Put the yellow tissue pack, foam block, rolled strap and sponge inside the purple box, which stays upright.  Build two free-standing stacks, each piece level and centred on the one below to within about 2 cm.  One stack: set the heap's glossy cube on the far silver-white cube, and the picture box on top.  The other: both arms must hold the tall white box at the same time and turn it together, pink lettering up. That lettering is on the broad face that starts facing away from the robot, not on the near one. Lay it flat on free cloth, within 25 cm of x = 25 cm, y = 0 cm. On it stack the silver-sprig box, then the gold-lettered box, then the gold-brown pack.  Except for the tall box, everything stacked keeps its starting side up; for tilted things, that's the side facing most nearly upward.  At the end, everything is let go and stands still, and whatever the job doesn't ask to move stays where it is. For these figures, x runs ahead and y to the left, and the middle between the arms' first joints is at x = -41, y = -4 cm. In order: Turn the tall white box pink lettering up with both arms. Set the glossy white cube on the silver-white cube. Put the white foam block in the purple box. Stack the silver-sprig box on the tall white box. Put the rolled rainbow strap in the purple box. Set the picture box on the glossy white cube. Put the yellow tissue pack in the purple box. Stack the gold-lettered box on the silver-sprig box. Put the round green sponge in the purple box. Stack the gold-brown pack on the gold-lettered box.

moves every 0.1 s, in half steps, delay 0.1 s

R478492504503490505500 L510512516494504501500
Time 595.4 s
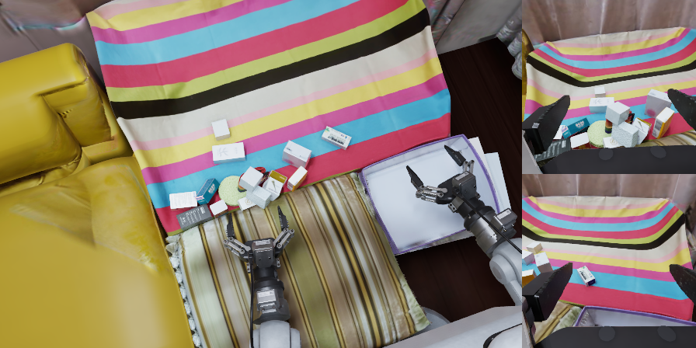C574 R596785347455529584588499548101e670759203 L500783318486527595599499514101e511756156

R458482507504480509500 L523524533488510501500
R439476513510466516500e545516571 L540536558474520505500
R430468518514454523500e550522597 L550548574463530508500
R434478517515448525500 L547536579463532508495
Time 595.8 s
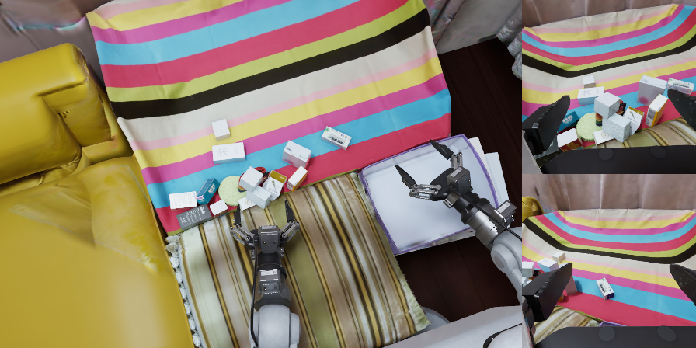C574 R585780348436519575577505564101e675762212 L506791325495542591600503504101e504760165

R439478520517450525500 L539532573465532507495
R443484519515450525495 L532522560470526506495e316442644
R440482517515448525495 L521520548473522509500e302396646
R442484523515448525495 L518528539474524511500e345386645
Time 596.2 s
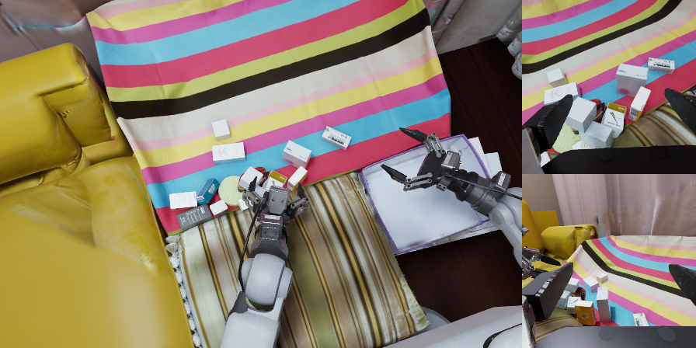C574 R571774349411496545544509589099e677768236 L514798338511563577599502484096e479759192

R438482524515448525500 L519528543476522510500
R434480525514452523500 L518528545476520510500
R430478526512456524500 L520528546475520508500e445394648
R440482524508468516500 L515530552475520508500e468394649
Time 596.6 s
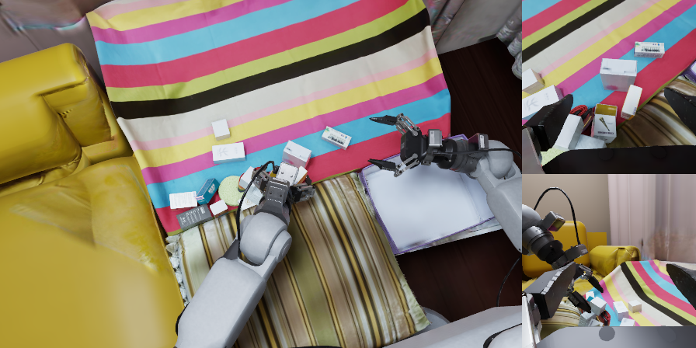C574 R559769351403476507507503600096e667773264 L521804345520577561595501468095e458740220

R452488523504480509500 L514532556478520510500
R476494510501490506500e486486549 L515528550482516509500
R489498505e511486526 L510524541487510505500e515448589
R498508500 L500514523495504503500
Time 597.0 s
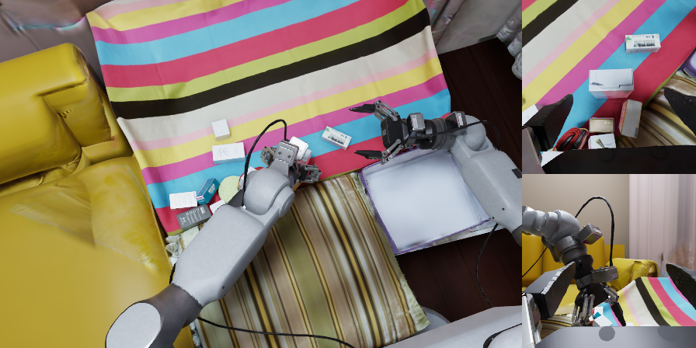C574 R551766354405468494494500600096e656773279 L526810354524585546590499456095e456724245

L494506508
L498504499
hold
hold
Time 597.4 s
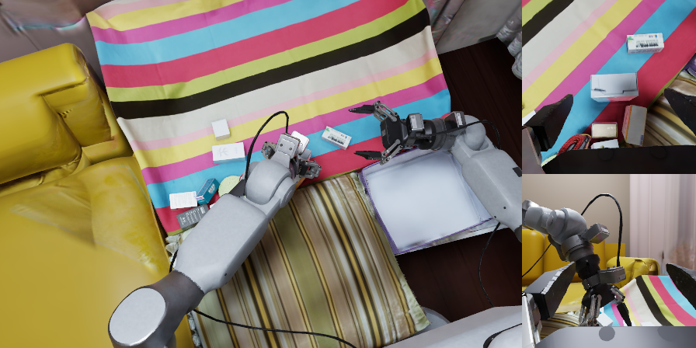C574 R551766354405469494494500600096e658772280 L526811356523586545589499455095e457722250

L504516507500504500500
L508532516500506500500
L509546518
L506554517e518490539
L504546509e514480538
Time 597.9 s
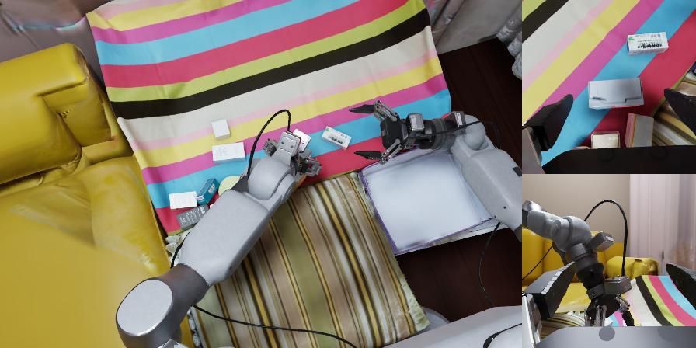C574 R551766354405469494494500600096e658772280 L528817359525586545588499453095e459723253

L498532507
L497516505499500502460
L502506501500502500460
L502502500500502500466e501470518
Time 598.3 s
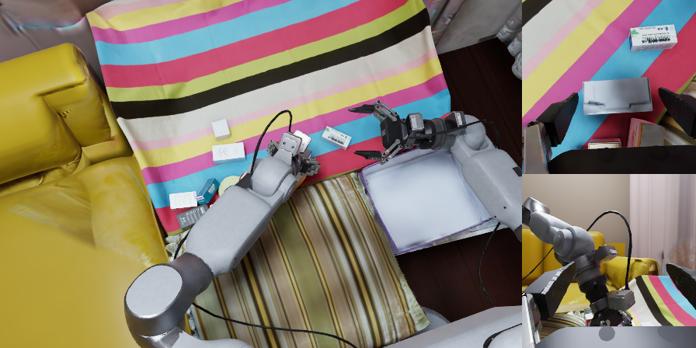C574 R551766354405469494494500600096e658772280 L528823361524586544588499453076e461720258

L500502498500500500485e502464522
L498502499499502502487
L498502499499500502487
L498484499500500500487
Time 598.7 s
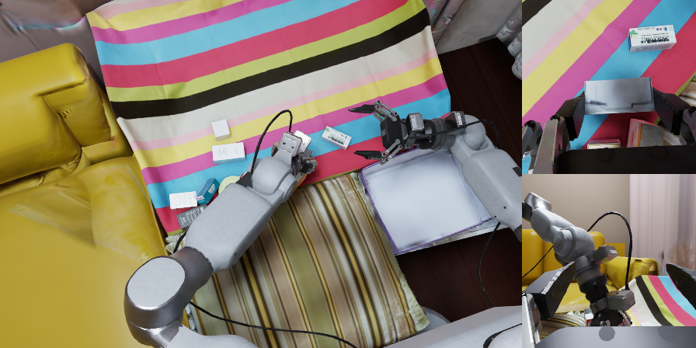C574 R551766354405469494494500600096e658772280 L529823361525586544588499453065e461716261

L500466498e493462506
L507432513500510500490e496436516
L515406525500520502490
L524378531502536501490
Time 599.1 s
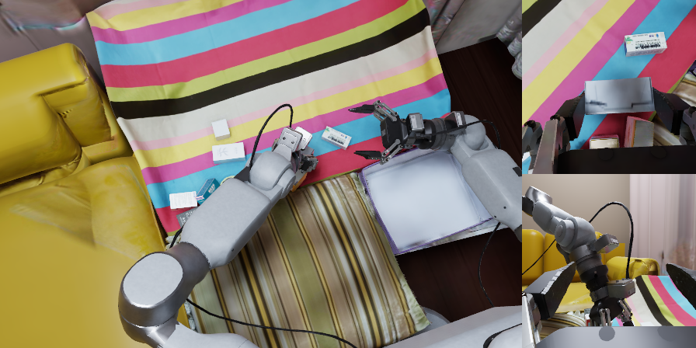C574 R551766354405469494494500600096e658772280 L530814361527587542586498449065e461708262

L530364527502552501490
L524360521502558501490e520386528
L516366513503560503490e528388528
L508376498503560505490
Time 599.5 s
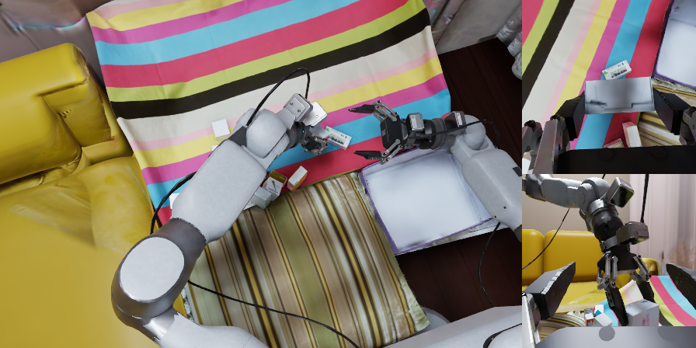C574 R551766354405469494494500600096e658772280 L537789363542586529560497420065e463690267

L510380489503560503490
L507386478502558501490
L505394470502554501490
L497422472502536501490
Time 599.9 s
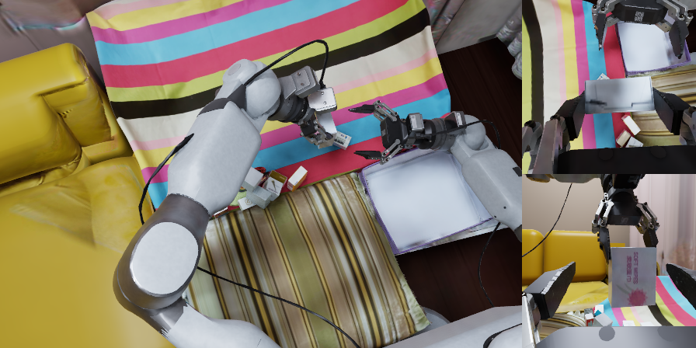C574 R551766354405469494494500600096e658772280 L541765358550586509520498402065e468675270

L496446476502520501490
L498474484500510500490
L501488496e498504499
hold
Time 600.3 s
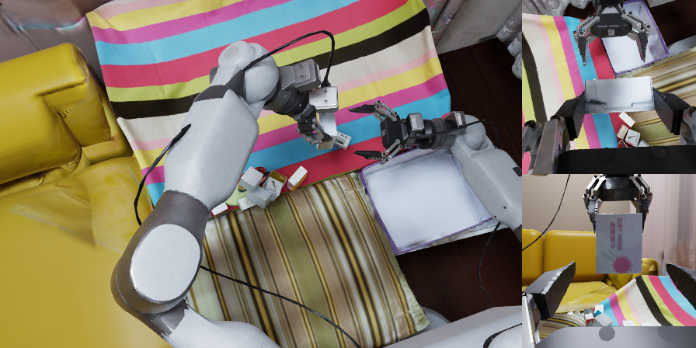C574 R551766354405469494494500600096e658772280 L540756353550587502506499400065e469670269

hold
hold
hold
R480494501500502498500
R459488502501502496500
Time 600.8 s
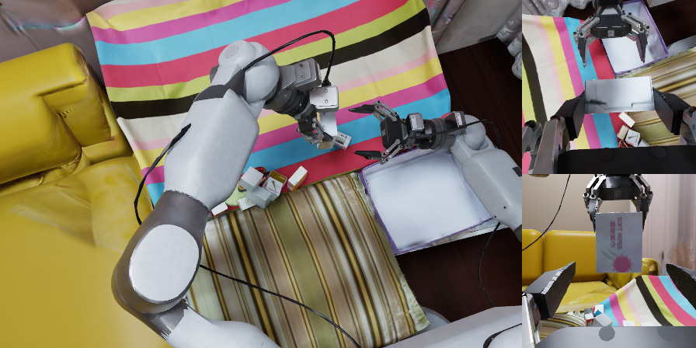C574 R550767355405469495494500600096e657772281 L540756353550586502506499400065e469671269

R443478494
R438476493
R450480492e488498511
R463486493e494496510
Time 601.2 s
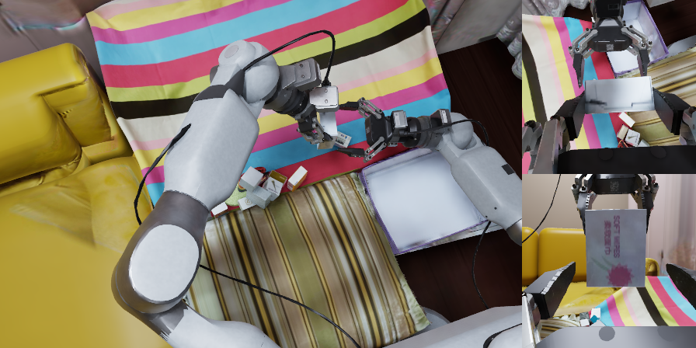C574 R540763355405471495495500600096e654772282 L540756353550586502506499400065e468671269

R482494494500500500460
R493498496500500500460
R497500495500500500464
R498500499500500500483
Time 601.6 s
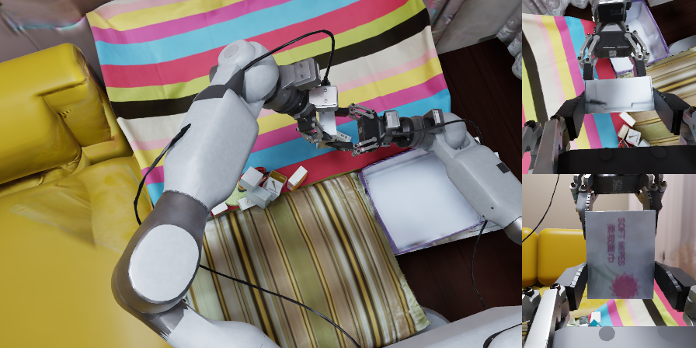C574 R537762354405471495495499600066e654772283 L540756354550587503506500400065e468671269

R500500500500500500486 L503500497
R500502500500500500486
R500502500500496492486 L501500498500496492490
R500502500502494483490 L500500498502494483490
R500500502503490472490e540466537 L498498500503490472490
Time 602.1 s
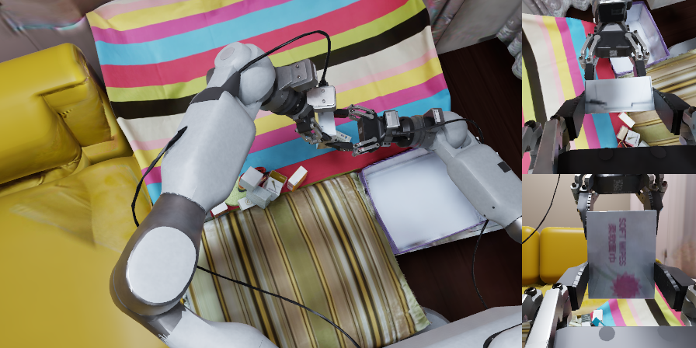C574 R537762354404474493493500600065e655770285 L540756354553585504508499400065e467673268

R502500501504488466490e543458547 L498498499504488466490
R502500501506484459490 L496498499506484459490
R502500501509482454490 L495498497509482454490
R502500501512482451490 L495498497512482449490
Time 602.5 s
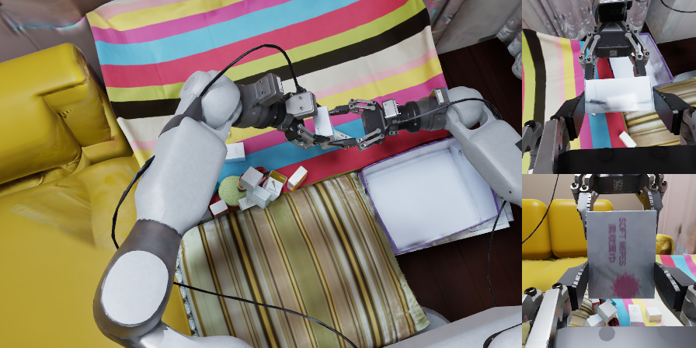C574 R537763354402500483483500598065e662762294 L538756354572568513518499402065e459682260

R502500501514480449490 L495498497514480449490
R502500501515478447490 L493500496515478447490
R503498503519478446490 L493500496517478446490
R503500503521478445490 L495504495521478445490e490596451
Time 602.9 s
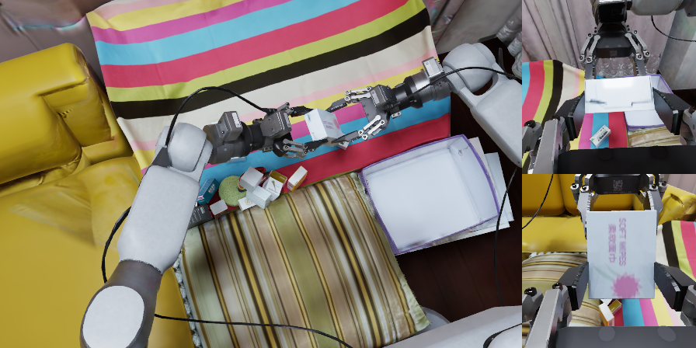C574 R538762354415542470466499594065e662745312 L536756353590530532534500406065e452700247

R503502505523478446490e469390582 L495506495521478447490e500602459
R501502504526478448490e462384576 L494506493524478448490
R503502505528478449490 L497506495524478450490
R503502505527480454490 L497508497523480455490
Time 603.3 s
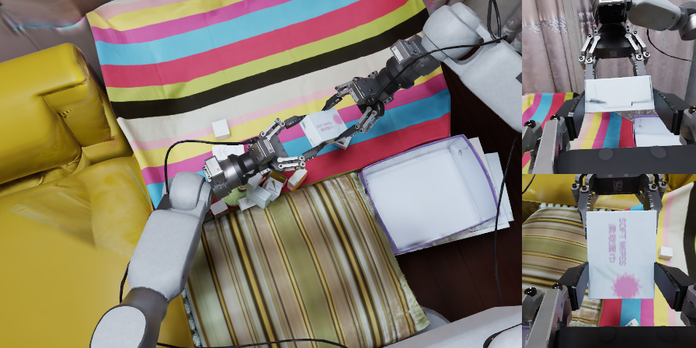C574 R539761354441574468451499587065e654725326 L535756352587489548548500413065e453720240

R504504507526482456490e446400541 L498510499523482459490e545628476
R502504508525484462490e453398533 L500508498522484465490e564656453
R501502506525484467490 L497506497523484467490
R501500504520488474490 L497502497520486474490
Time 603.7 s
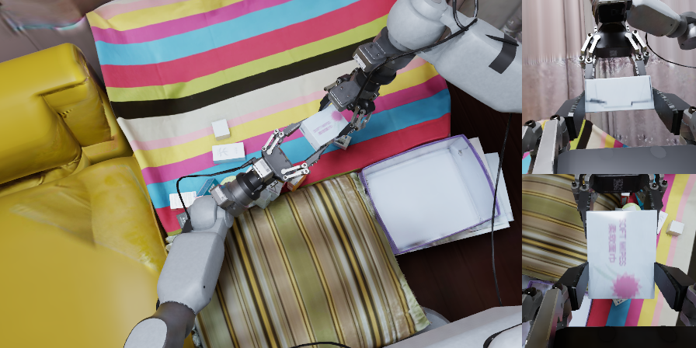C574 R539761355464590475442499581065e645708333 L535757351577463553557500418065e461741236

R501500504515490480490e467434508 L498502499515488480490
R501502504510496489490e483450504 L498500500508494490490
R501504504505500495490
R499504504 L499500502500500500523e526526487
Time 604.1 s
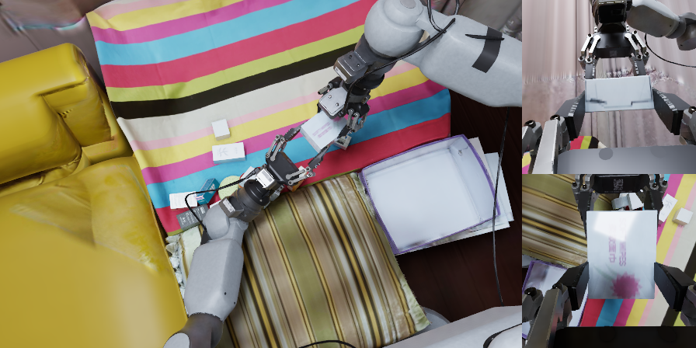C574 R539761355476595481437499578065e640697334 L535758350569451554562500421065e474758231

R499504504 L500500502500500500523e533532483
Re500464500 L496498501501498498518
Re502454500 L495500503500498500505
R519500516 L483504492
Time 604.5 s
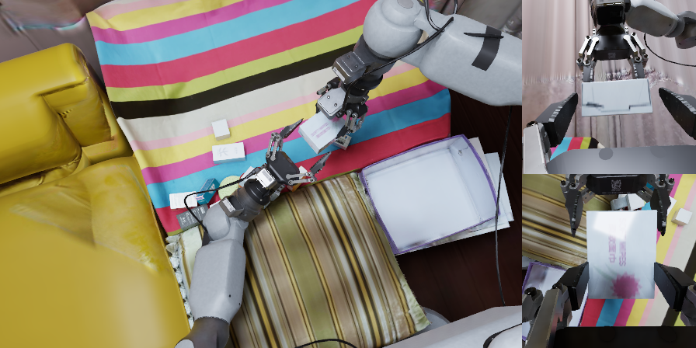C574 R538762355476595482438499578065e640694334 L535758350568450553561500421087e477761228

R528502522 L470504479e516518467
R534524537498514500490 L447510464490496509500e493504434
R534546545498526500490e532494496 L431508458483492515500
R514590538498536500490e518514497 L435524463469492531493
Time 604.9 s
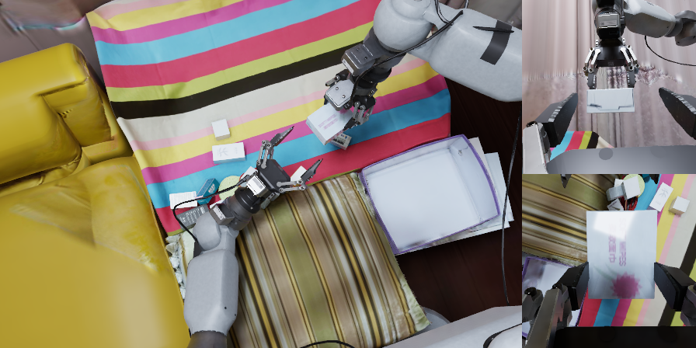C574 R544766362473595484445499583065e643693334 L525759344570458558563498422087e473758218

R496620534500540498490 L452538473459492540493
R479636514496536499490 L463548476456492544491e435412424
R469638508496534499490 L473554482456492544494e450418441
R458630505496532501490 L470552489457490542493
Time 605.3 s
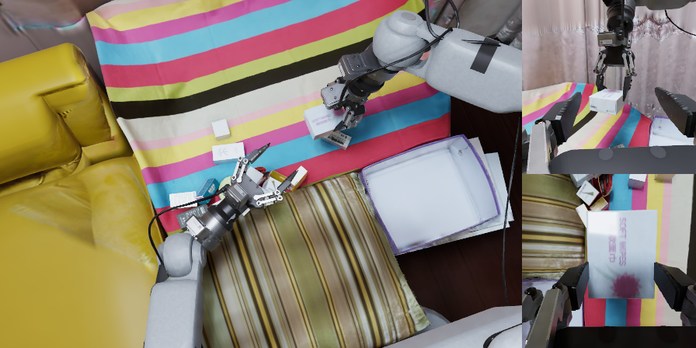C574 R542787368471595491467498594065e643701334 L517769341572495569569494428078e461744205

R458628505496530501490 L469556493455492542495
R463622508498526499490 L472560495456492544493
R467614508498522499490 L471560499458492544495
R477582506498516500490 L471564499458492544495
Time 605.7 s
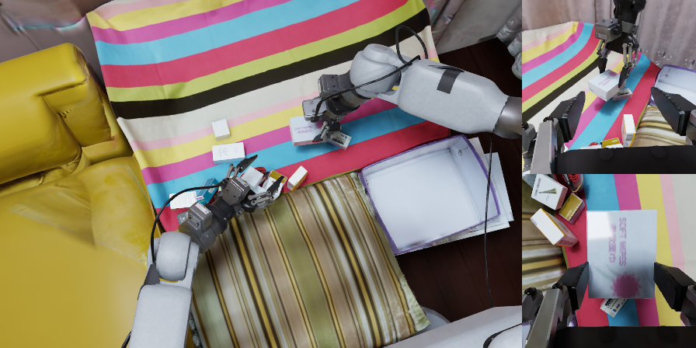C574 R534812371470595497487499599065e636716332 L510783340561541568576492435071e454731201

R487560505498512500490e472522495 L466568503458492544500
R491526504e482498501 L464568503461492541500
R499510502 L462570506462492539500
L468554504474496527500
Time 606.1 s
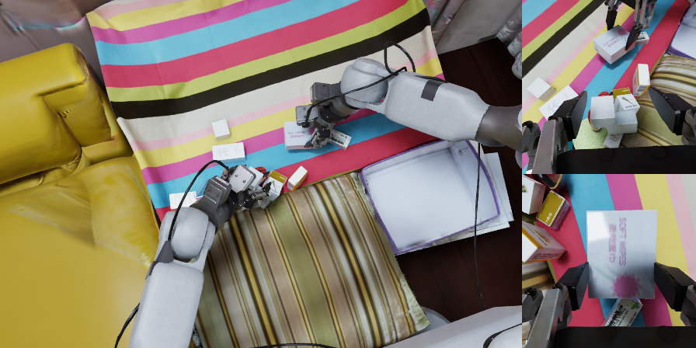C574 R532822372469595498494500600065e630722331 L502799339540576551581497442068e452730210

R496498499 L473536507484498517500
R497500497 L475524500490498511500e481450532
R497500497e495488503 L482510501498498509500
R497500497e497488503 L490504501
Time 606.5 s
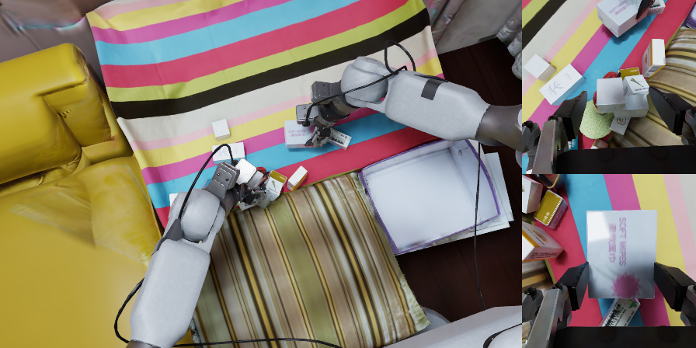C574 R532822372469595498494500600065e630721331 L499805339531585543583499444068e450724219

L494502501
R497498497 L494502500
R497498497 L494502500
L494502500
L494502501
L494504501
L496502501
L496502501
L496502501
L496502501
L496502501
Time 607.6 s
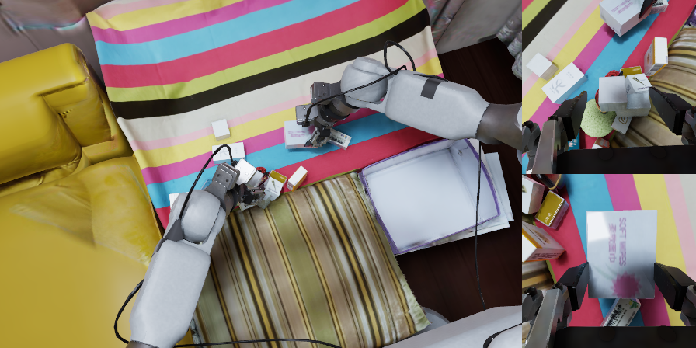C574 R532822372469595498494500600065e630720331 L498805339530585544583500444068e450724219

L496502501
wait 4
R495516512 L501518504500502498500
R490532525 L500536508
R496550524 L502550508
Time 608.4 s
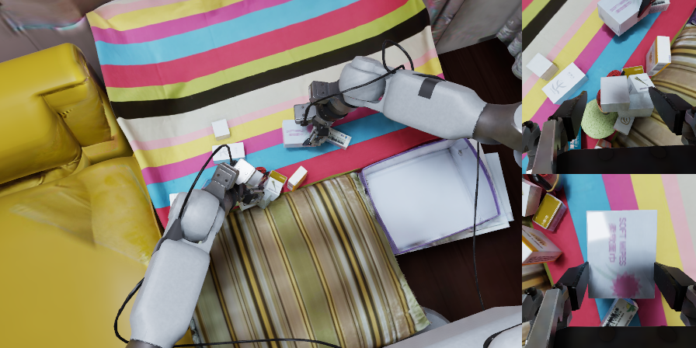C574 R530823373469595498493499600065e628720331 L498807340530585544583500444068e450724220

R505558519 L506556507e506508523
R506550509 L508546506e502500522
R507538502 L503532503
R506522500498500500523 L501514504500502500460
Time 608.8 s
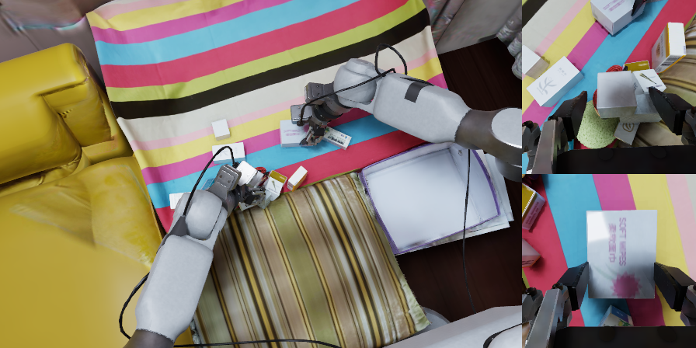C574 R529832376469595499493499600065e621724329 L499817342531585543582499443068e451726224

R504512501498500500523 L500506502500502500460
R504506501500500500519 L500500502500500500468
R503504497500500500506e497490503 L502498501500500500487e494482508
R503504497e497490503 L502500500500500500487e492478508
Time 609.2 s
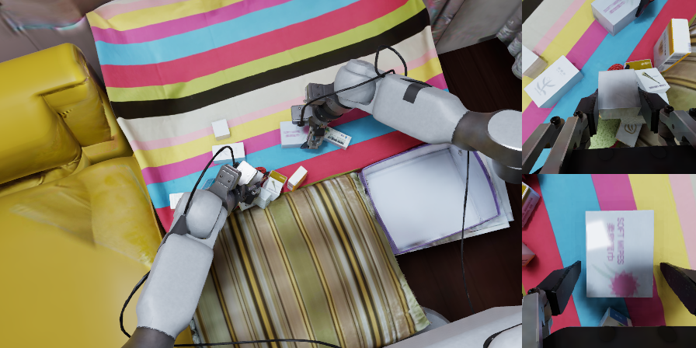C574 R529834376468595498493500600086e620725329 L499818342531585543582499443039e451726225

R507504504 L498500499500500500487
R505486503 L500484498
R507472502 L500468500
R508446500498506500493 L498442509505500497490
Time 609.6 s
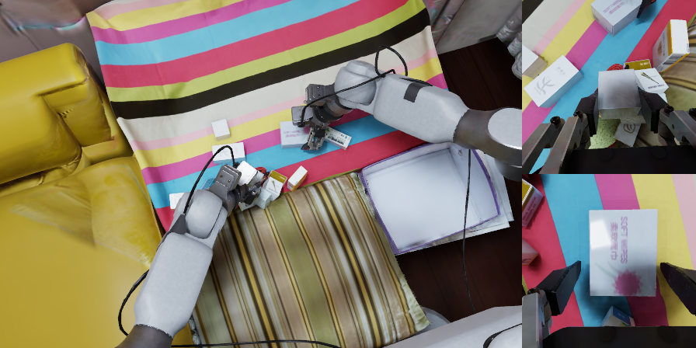C574 R530832376469595498493500600086e622723330 L499816342530585543582499443039e450723225

R506428492494512501493 L496426517509502496490e488462493
R488432476493518506483 L472452559516502490490e495480514
R474446461492524508487 L452484595523504484490
R467466444489524507483e506432515 L432528604521500486490
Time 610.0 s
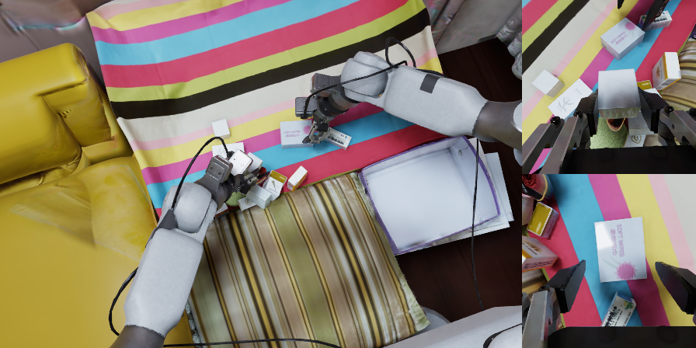C574 R528819372465594497508506599071e628716332 L496806353539576551580499440039e450721229

R476480448492522502489e491426515 L428544605517498487490
R472488439490526502482 L438546594514498488490
R459490420486530503486 L436538587513498493490
R444490401485534506482e494500500 L450526562507498496490
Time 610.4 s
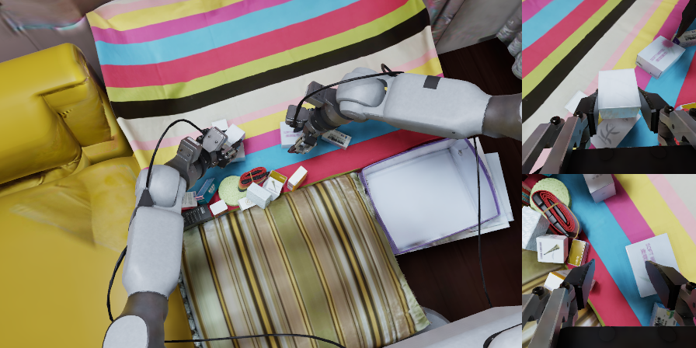C574 R522815363462592498526513596055e628708334 L487813370545567559579499439039e455727240

R435488393487536505488 L462514545503496497490
R435488391487528505493 L477500524
R436486397487522507500 L490498511
R455486429491516506500e477496500 L499496502
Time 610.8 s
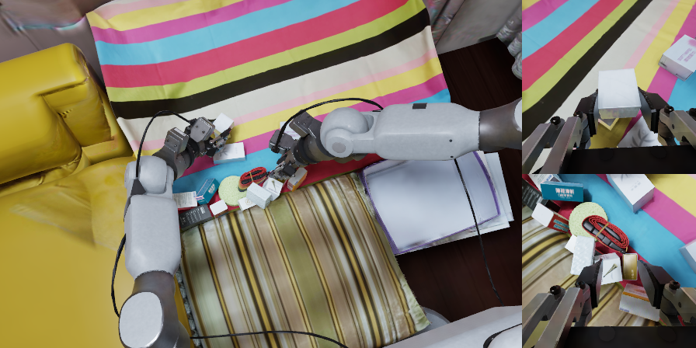C574 R510813344459591500548522585041e627710333 L480816377546565561580500440039e460731249

R470488448493510504500e476480502 L503494503
R492496484 L503494503
R499500494 L502494501
L502494501
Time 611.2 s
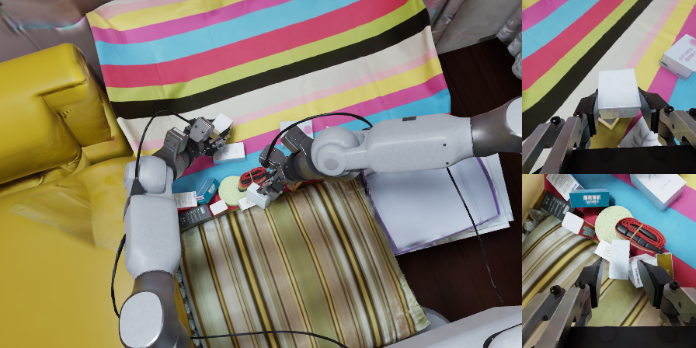C574 R504811335457590499553526581041e623709333 L480816377545565561580500440039e460731249

L502496501
L500496502
L500496502
L500496502
L500496502
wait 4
R496514501506506507500 L492510510
R490526501509512512500 L485522522
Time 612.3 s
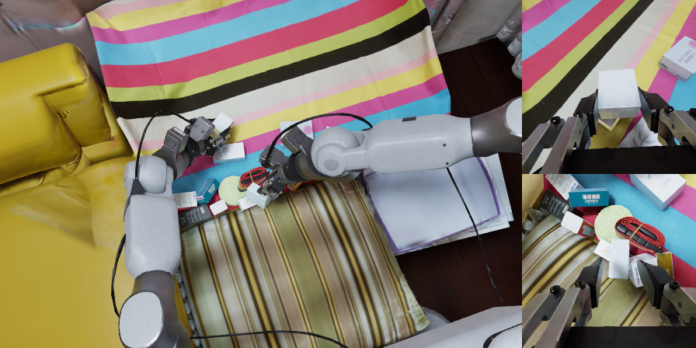C574 R504811336455589501554526580041e623710333 L480816378546564561580499440039e461731249

R490548486504508507500 L485538520
R484556486503504503500 L486548510
R484546494 L490546501
R488536495 L495538495
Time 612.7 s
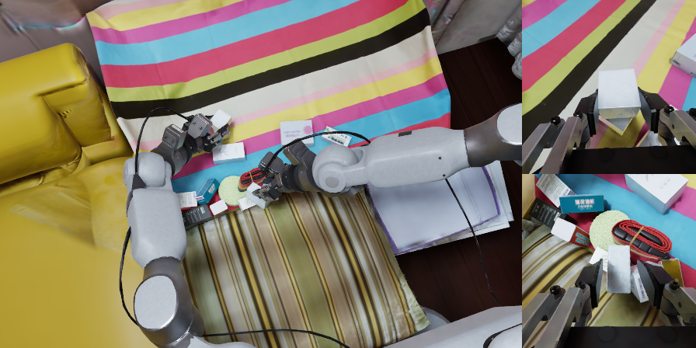C574 R501819335451587508557525578041e623716332 L479821382546564562580500440039e466734256

R492518502500500502474 L497522497498500500523
R496506499500500500474 L499512496498500500523
R500502498498500500481 L500506498500500500519
R498502500500500500490e503510497 L500506498500500500505
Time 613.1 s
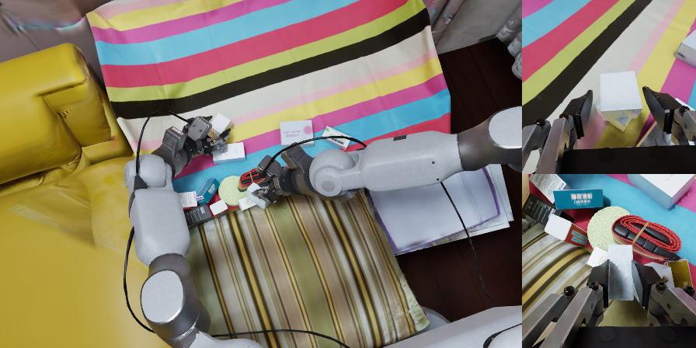C574 R500823335451587508557525578025e621718331 L478825381546564561580499440058e468736258

R498500500500500500490 L501506496
R500500498498500500491 L501504498
R500482500 L498490492
R498464500 L493476487
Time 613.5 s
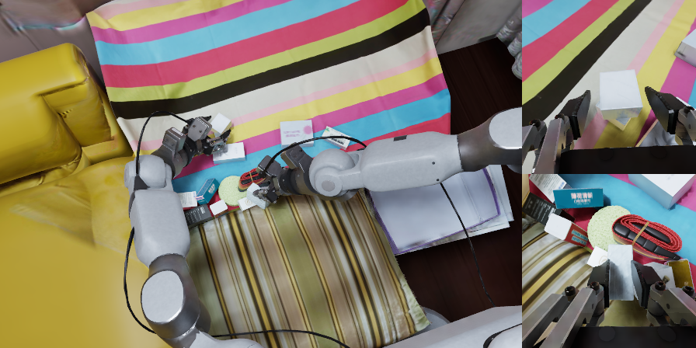C574 R501823335451587507557525578025e622718331 L478825381546564561580499440060e467735257

R505428503504500501490 L489460482497494503507
R515404502506500500490 L489450482495490503507
R560406499508498498490 L508462473488474503519
R598420497512498497490e603458507 L517484469483458504515
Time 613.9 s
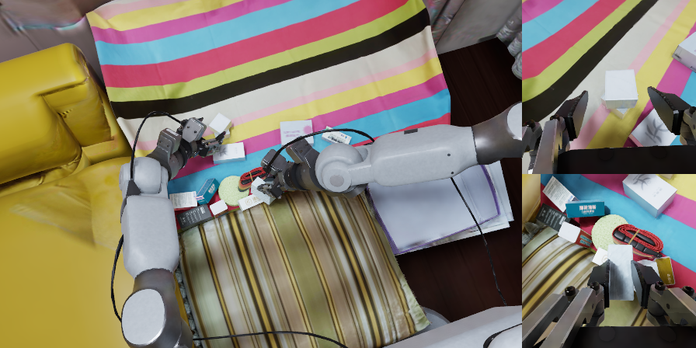C574 R505810336452587510558522578025e628712333 L473818378539568563586499449068e461731248

R629458496514498497490e625476495 L542504456478458504521
R631480487512496497490 L549512458478458504514
R637504487509498496490 L545516459480458503518e508532473
R636514492509498496490 L543520458480460503511
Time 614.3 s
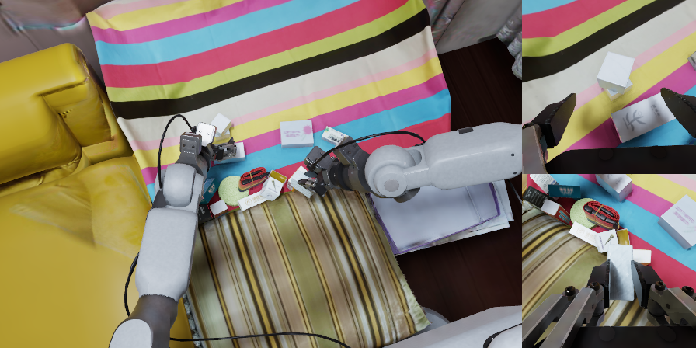C574 R531802337455587519558513580024e652706331 L476819370513578561598497482092e457732238

R638526489507500496490 L538522463482466503507
R638530491507500496490e619502442 L537518468486472502500
R638536489507500496490e617506433 L524514473490480502500e503500512
R636544490505500497490 L521510478494488501500e493482514
